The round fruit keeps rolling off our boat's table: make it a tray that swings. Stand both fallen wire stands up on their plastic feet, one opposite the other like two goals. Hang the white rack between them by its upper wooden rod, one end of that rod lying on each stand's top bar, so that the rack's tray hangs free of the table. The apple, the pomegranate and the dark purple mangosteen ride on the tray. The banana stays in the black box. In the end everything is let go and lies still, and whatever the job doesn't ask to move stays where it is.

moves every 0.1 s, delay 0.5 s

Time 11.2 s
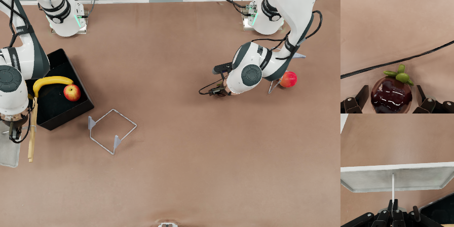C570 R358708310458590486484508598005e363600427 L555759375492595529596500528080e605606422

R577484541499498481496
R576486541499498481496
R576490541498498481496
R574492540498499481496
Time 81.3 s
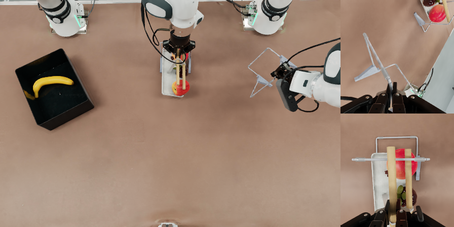C570 R503719398495600501600505501014e403609442 L594704367470574560451434557006e621599431

L428512455482515523495
L427513457482515523495
L426515462481516523495
L426516466481516523495
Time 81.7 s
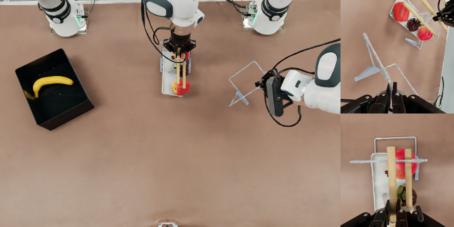C570 R504719399495600500600505499014e404609442 L576702354459576551477438575006e620601427

L426518475480517523495
L426520482480517524495
L430523494481517524495
L433526503483517523495
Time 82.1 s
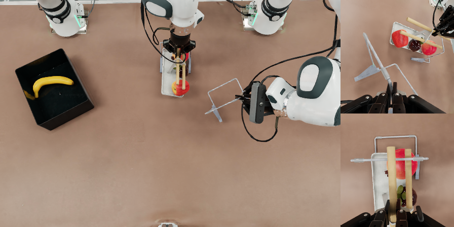C570 R504719398495600500600505499014e404609443 L556705342448574544503450587006e618607420

L443528512486515521495
L452530518488513518495
L465530519491509513495
L476531520494505509495
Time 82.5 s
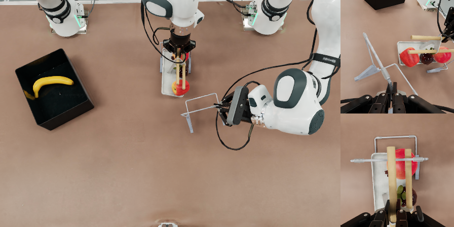C570 R504719398495600500600505499014e404609443 L536711336439568540529472592006e615614412

L485524517496502505495
L491518514497500503495
L493511509
L494507506
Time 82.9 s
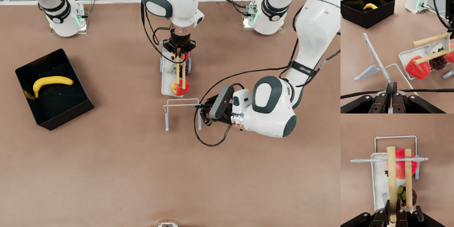C570 R504719398495600500600505499014e404609443 L521720340432561542548493588006e613620407

L494507504
L494508504
L493510504
L493512504
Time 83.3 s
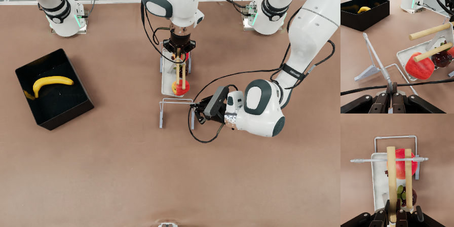C570 R504719398495600500600505499014e404609443 L518728344431558543551498586006e613623404

L493513504
L493513503
L493509503
L494507502
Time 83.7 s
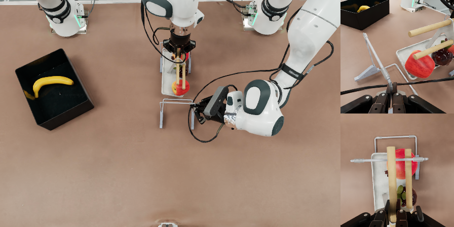C570 R504719398495600500600505499014e404609443 L518730344430558542551498586006e613624404

L494506502
L494506502
L494506502
L494506502
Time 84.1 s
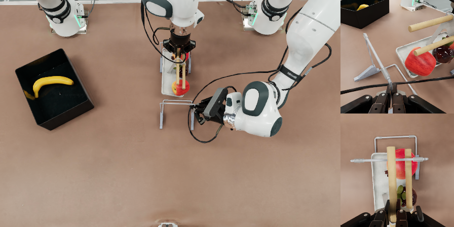C570 R504719398495600500600505499014e404609443 L518733345430558542551499586006e613625403

L494506502
L496506503
L498506503
L500506503
L500506503
L501506503
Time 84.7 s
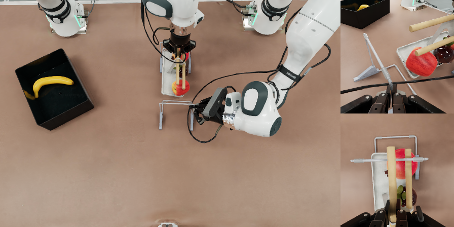C570 R504719398495600500600505499014e404609443 L517733344430558542551499586006e613625403

L501506503
L501501503
L501497503
L500497507
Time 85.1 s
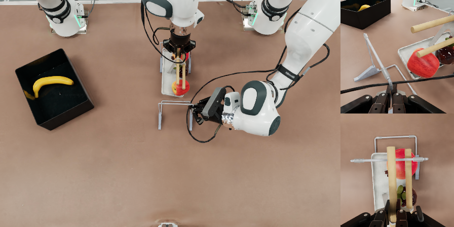C570 R504719398495600500600505499014e404609443 L516733344429558541550500587006e613625403

L500497510
L499497521500498499495
L500497531
L503497543
L507497551
L511497551
L514497548500500497494
L515496541500500497495
L515496535
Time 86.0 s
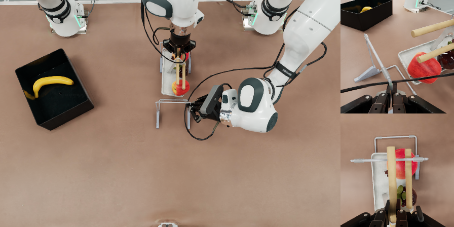C570 R504719398495600500600505499014e404609443 L513733348427556539548500588006e613623404

L514496527
L512496521
L510496515
L509495511
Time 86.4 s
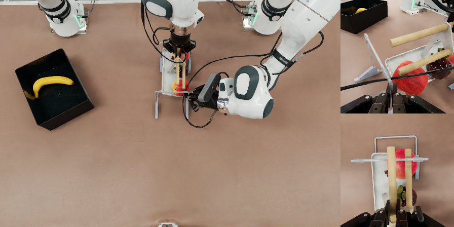C570 R504719398495600500600505499014e404609443 L511733360427556539548500588006e613618408

L509495509
L508495508
R500502500 L508498507
R500503500 L508501507
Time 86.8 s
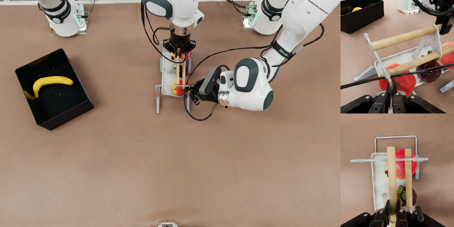C570 R504719398495600500600505499014e404609443 L513733366428557539547499588006e613614411

R500506500 L508501507
R500508500 L508501507
R500510500 L508501507
R501511500 L508501507
R501510499 L508501507
R501509499 L508501507
R502507499 L508501507
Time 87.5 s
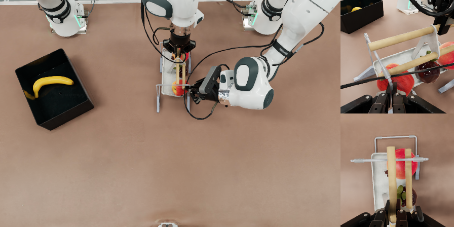C570 R504719398495600500600505499014e404609443 L513733366428557539547499588006e613614412

R502506499 L508501507
R502505499 L508501507
R502504499 L508501507
R502504499 L508501507
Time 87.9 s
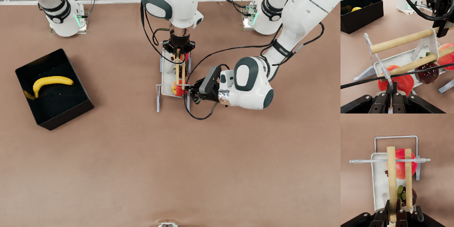C570 R503721399495600500600505499014e404609442 L513733366428557539547499588006e613614412

R502504499 L508501507
R501504499 L508501507
R501503499 L508501507
R501502499 L508501507
L508501507
L508501507
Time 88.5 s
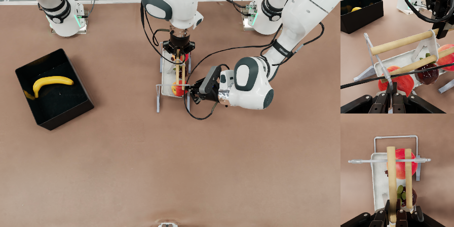C570 R503722399495600500600505500014e404609442 L513733366428557539547499588006e613614412

L508501507
L508501507
L508501507
L508501507
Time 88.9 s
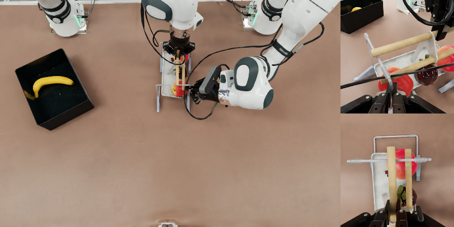C570 R503723398495600500600505499014e404610442 L513733366428557539547499588006e613614412

L508501507
L508501507
L508501507
L508501507
L508501507
L508501507
L508501507
L508501507
R501498499 L508500507
R501496499 L508499507
R501494499 L508497507
R501492499 L508496507
R501491500 L508494507
R500491500 L508493507
R499492500 L508493507
R499493501 L507493508
R498493501 L507493507
R497495502 L507493507
R495496502 L506493506
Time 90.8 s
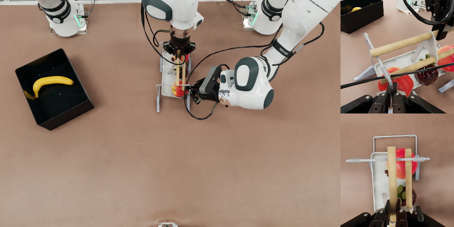C570 R504722398495600500600505499014e404610442 L513733366428557539547499588006e614614412

R493498502 L506493505
R493499501 L505493502
R495499501 L503493500
R496498501 L501493498
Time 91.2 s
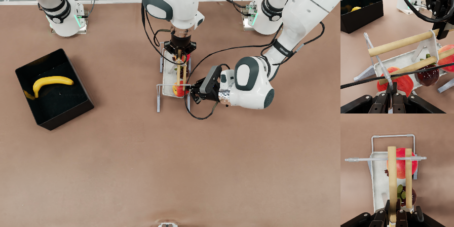C570 R505721398496600500600504499014e404610442 L513733367428557539547499588006e614613412

R497498501 L499495498
R498498501 L498497499
R498498501 L498498500
R498498501 L498499500
